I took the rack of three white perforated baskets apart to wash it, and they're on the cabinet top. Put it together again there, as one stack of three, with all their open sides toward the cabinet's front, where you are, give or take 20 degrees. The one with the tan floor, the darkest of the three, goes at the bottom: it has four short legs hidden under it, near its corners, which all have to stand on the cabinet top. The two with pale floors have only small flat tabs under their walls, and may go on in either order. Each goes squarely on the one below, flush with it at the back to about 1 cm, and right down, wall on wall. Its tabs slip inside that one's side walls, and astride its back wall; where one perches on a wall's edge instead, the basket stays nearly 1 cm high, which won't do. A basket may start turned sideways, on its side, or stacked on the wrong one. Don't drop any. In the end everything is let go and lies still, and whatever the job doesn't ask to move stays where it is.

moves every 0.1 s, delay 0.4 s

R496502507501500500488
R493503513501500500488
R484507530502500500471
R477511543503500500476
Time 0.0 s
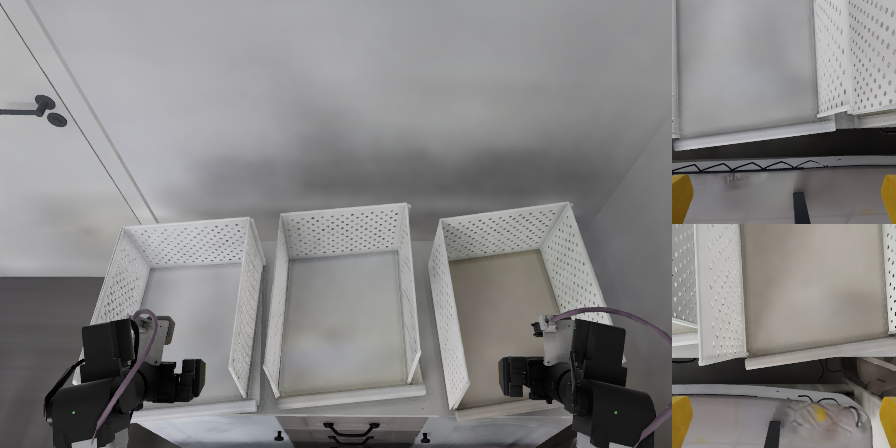C554 R587698317501588548600500499094 L426697318502588547600499497094

R470515557503500500476
R466517563504502500487
R465516568505502500494
R465510570507503500500
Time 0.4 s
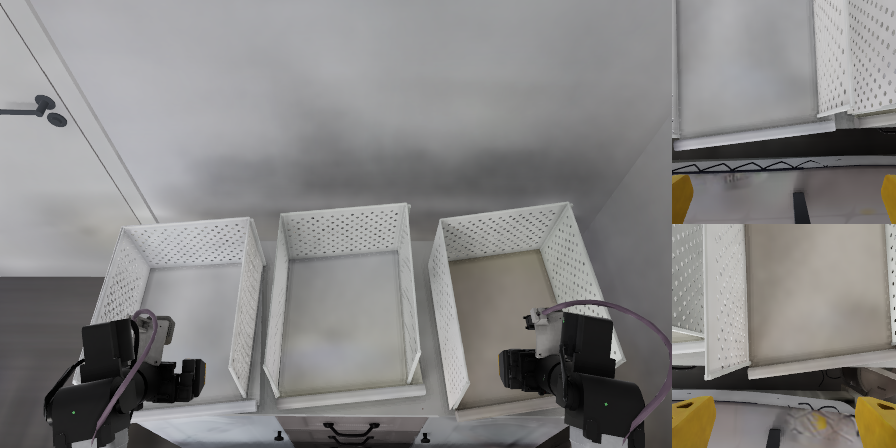C554 R584699323500587550600499501065 L426697318502588547600499497094

R468510566508503500500
R470513561508503500500
R478517547506503500500
R484518536505502500500
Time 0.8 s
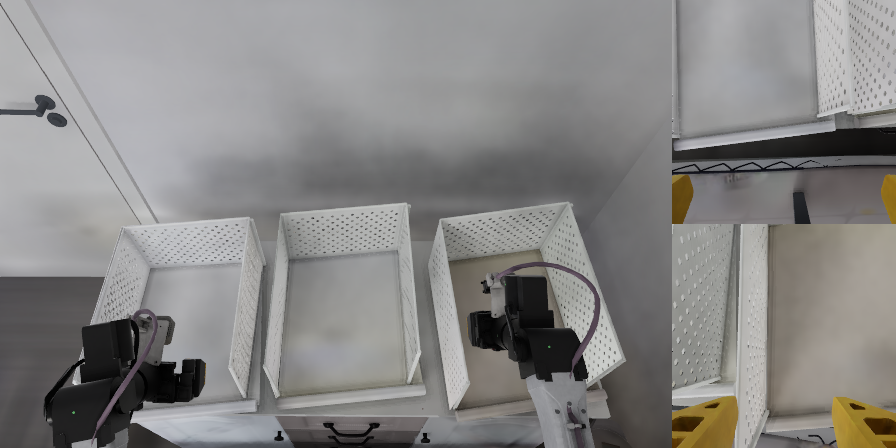C554 R572707345498585552600499505047 L426697318502588547600499497094

R491514522504502500500
R495512512
R497511505
R498509502
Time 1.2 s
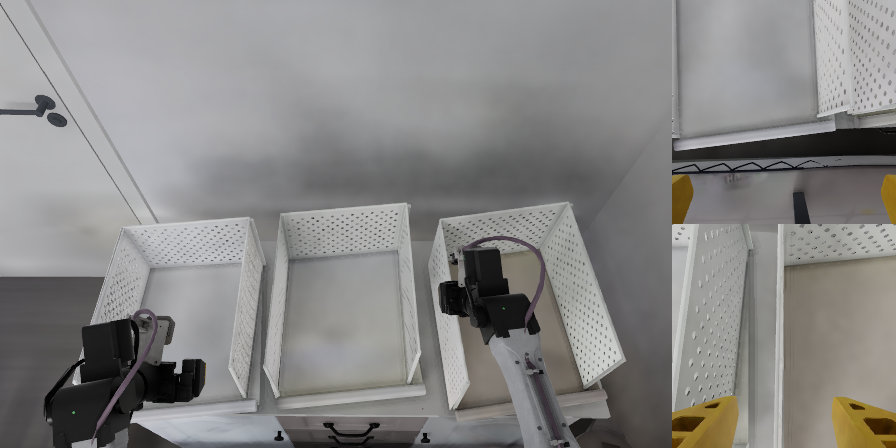C554 R563715363499582557600498504046 L426697318502588547600499497094

R497505503
R497504503
R497504503
R497504503
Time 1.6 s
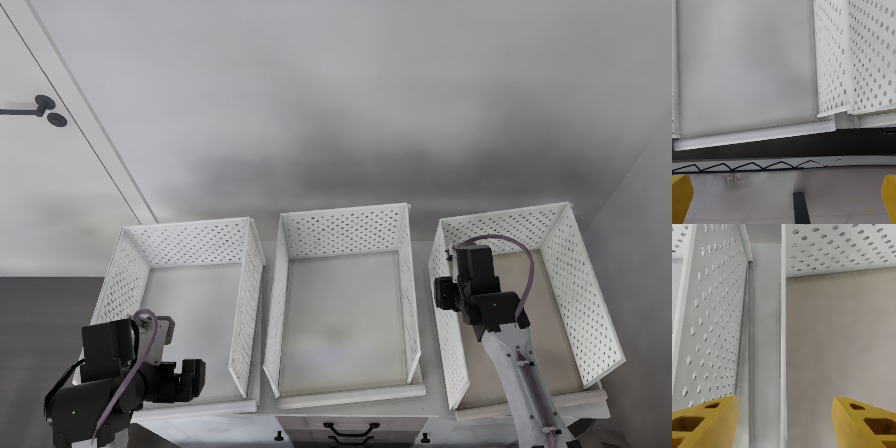C554 R562718367500581559600498503046 L426697318502588547600499497094

R497504502
R499504501
R500503501
hold
hold
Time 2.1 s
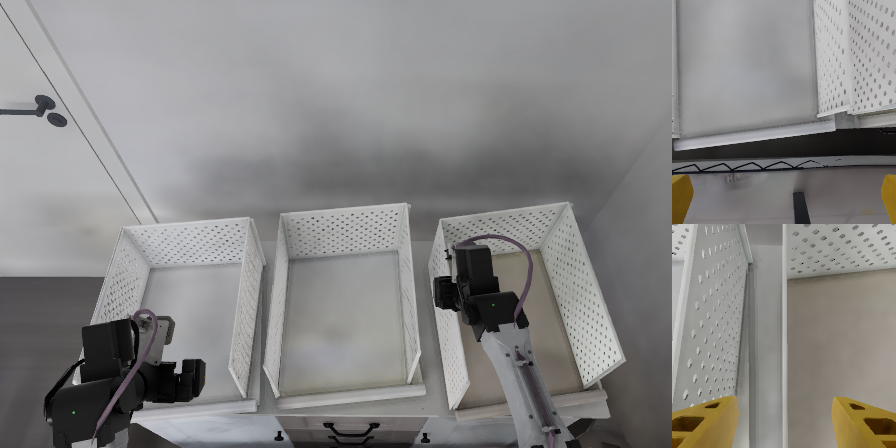C554 R562718368500580560600498503046 L426697318502588547600499497094

hold
hold
R500503500
R500507500
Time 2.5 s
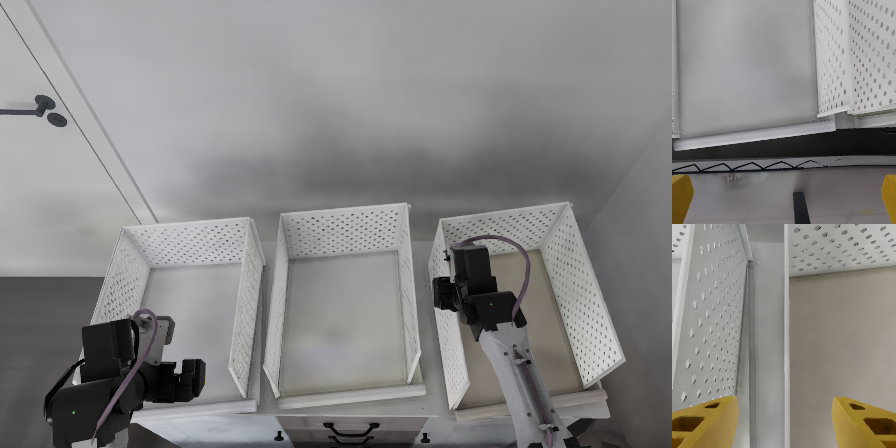C554 R562719368500581559600498503046 L426697318502588547600499497094

R500516499499500500490
R500521499499500499490
R501522499500500499487
R501521498500500500491
R501515497
R500508497
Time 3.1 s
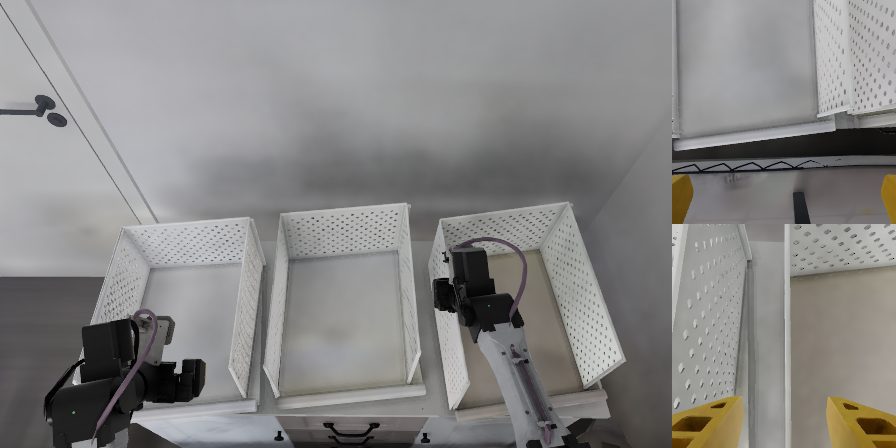C554 R562722369500580560600498503039 L426697318502588547600499497094

hold
R500497498
R500496499501500500472
R500495499501500500472
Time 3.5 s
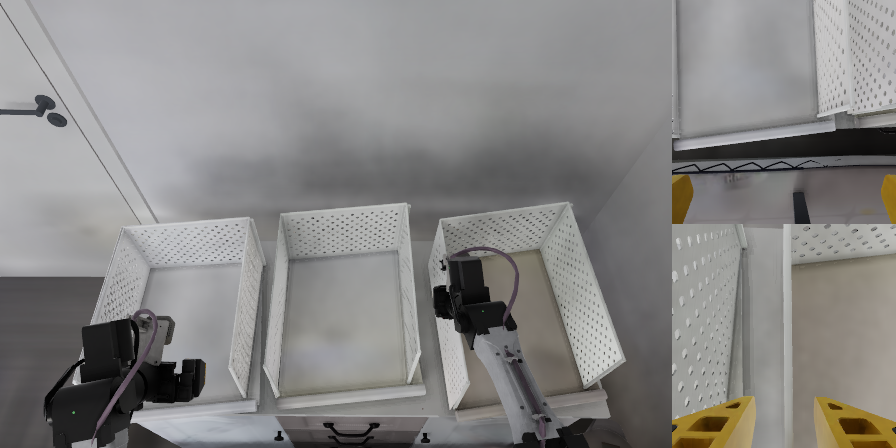C554 R562730369501581559600497503028 L426697318502588547600499497094

R501495499501500500492
R501495499501500500495
R501495499501500500495
R501495499501500500495
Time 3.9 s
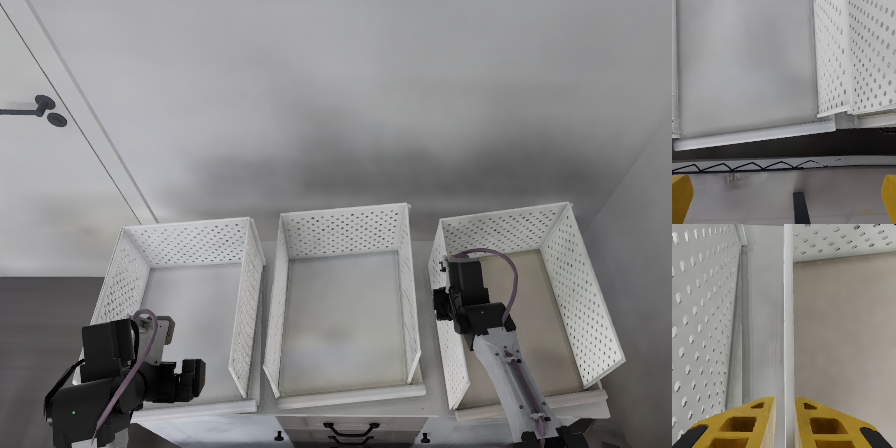C554 R562731369501581559600497503007 L426697318502588547600499497094

R501495499
R501496499
R501496499
R500496499
R501496499
R501496499
R501496499
R500496499
R500496500
R500496500
R500496500
R500496500
R500497500
R500496500
R500495500
R500493500
R500491500
R500486502
R501480504501501500495
R502475512501504500495
R503472521503507500495
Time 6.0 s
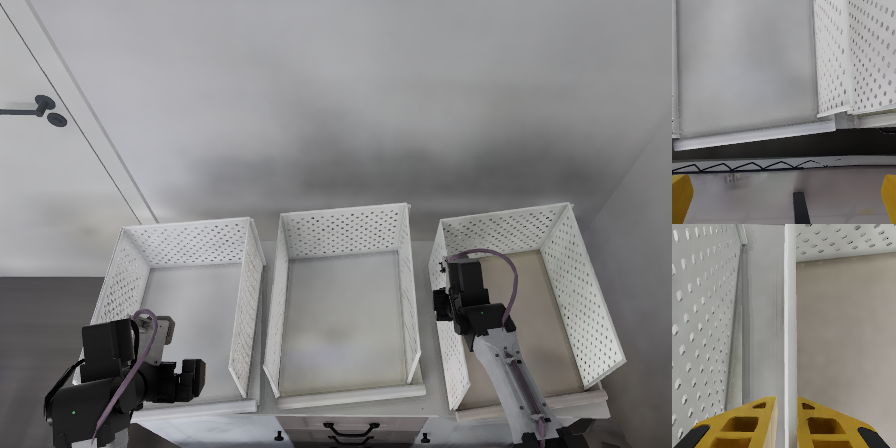C554 R562731368500581559600497503006 L426697318502588547600499497094

R506476535505510499495
R510482544505512497495
R513492544505512494495
R515499541505512493495
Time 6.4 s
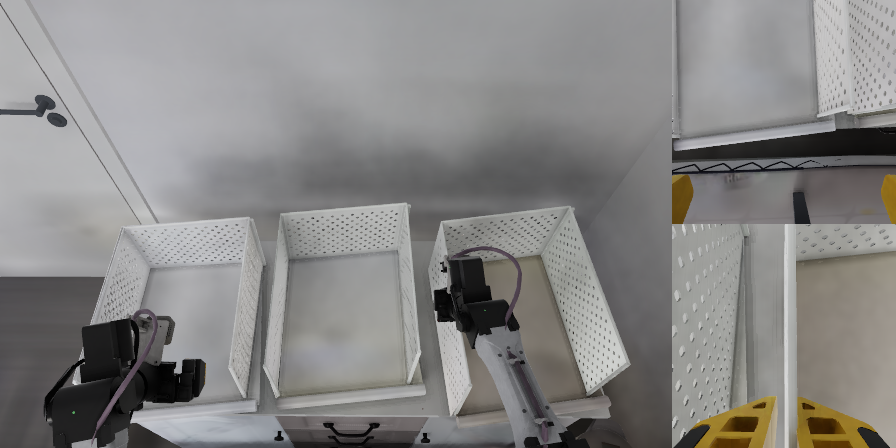C554 R561727366499583555600500501006 L426697318502588547600499497094

R515507533504510492495
R515512526503508492495
R513516519503506492495
R511518516503504493495
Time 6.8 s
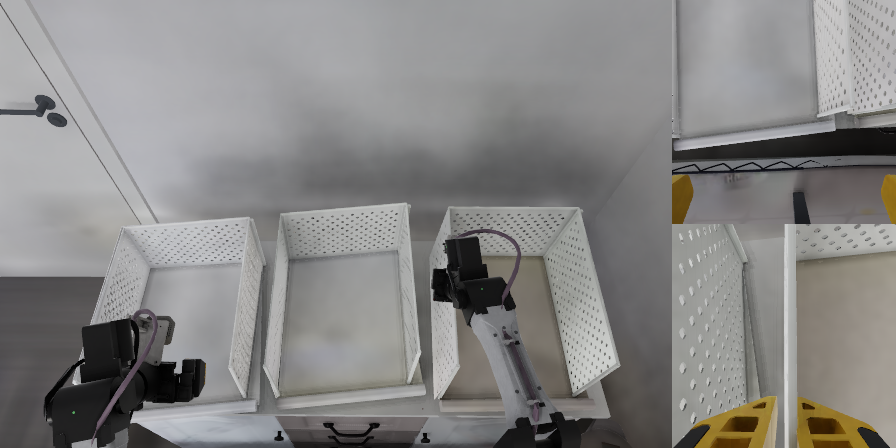C554 R561724375501583555599505491006 L426697318502588547600499497094

R510519512501503493495
R510520508499501493495
R508518508500501494495
R508517508499501494495
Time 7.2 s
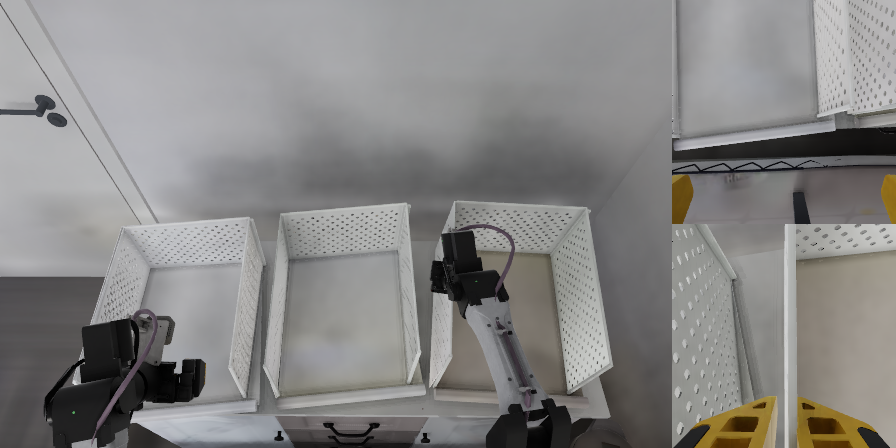C554 R562726380506582557599504484006 L426697318502588547600499497094

R507514507499501496495
R506512507499501497495
R505512507499501496495
R505512507500501496495
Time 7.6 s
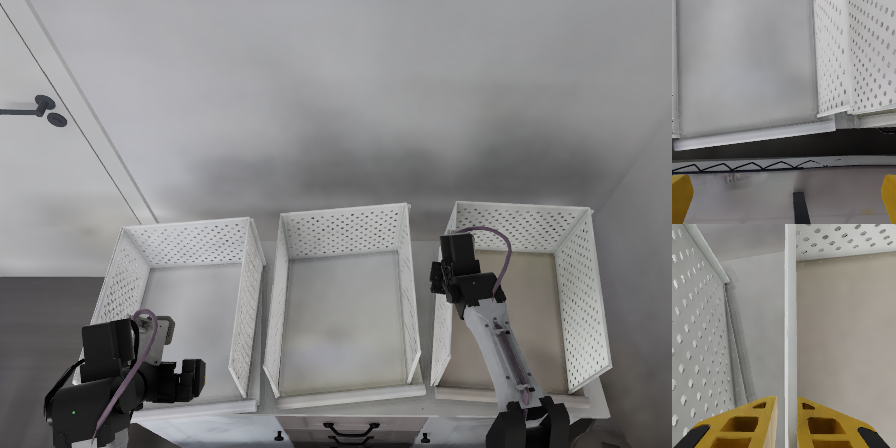C554 R563728380509581558599501484006 L426697318502588547600499497094

R506512507499501497495
R505511505499500497495
R503507504
R501504502
hold
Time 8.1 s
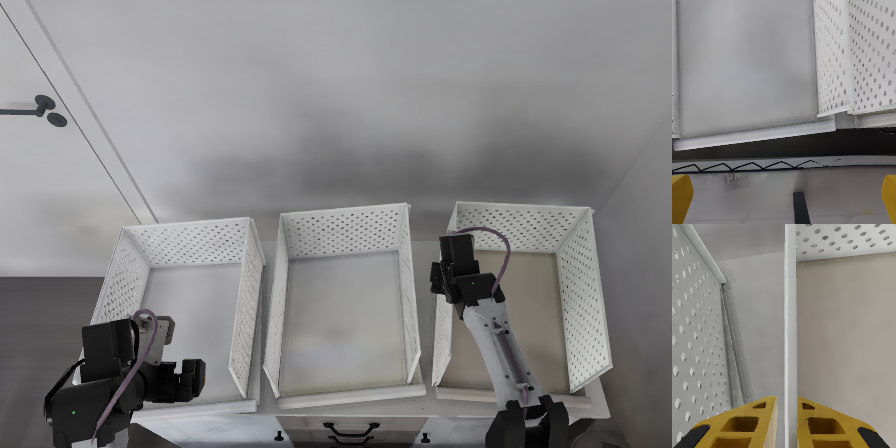C554 R563729381510581558599500483006 L426697318502588547600499497094

hold
hold
hold
R500501500500500500514
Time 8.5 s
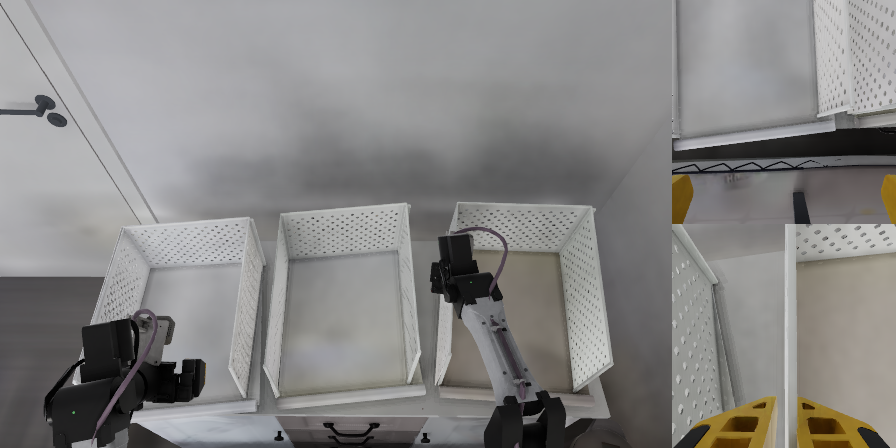C554 R564731382512581558598497483006 L426697318502588547600499497094

R500501500500500500506
R500499500500500500526
R496497498500500501520
R495484498501500501514
R495472497503500501500
R494455497505500500500
R493447495506499500500
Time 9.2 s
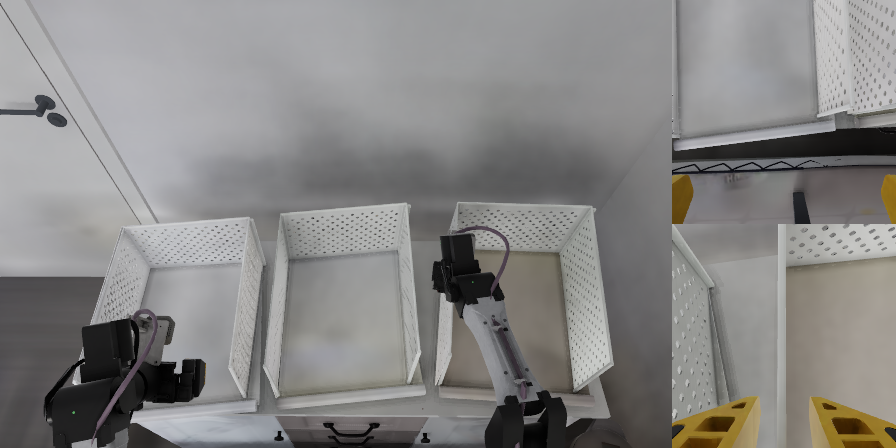C554 R566731383513580558598496483029 L426697318502588547600499497094

R488446493507499501500 L498502499
R484455488507499501500 L495504499502500500500
R469473476506498501500 L488511497505500500488
R456481465507497501500 L483514495508500500488
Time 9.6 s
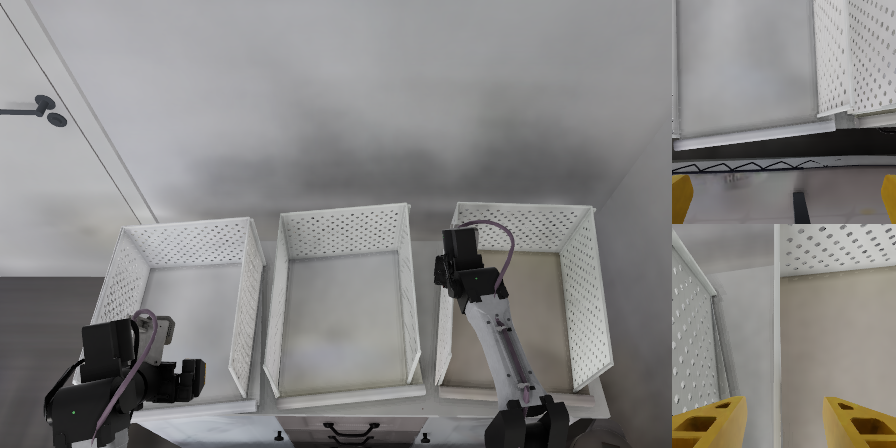C554 R566723383515579560598496482037 L426697318502588547600499497094

R443488451509497502505 L479517490511502501485
R438495443510498503505 L477519490513503501490
R438503439510500503500 L476523489513504501487
R440508439510501503500 L477524490513506500491
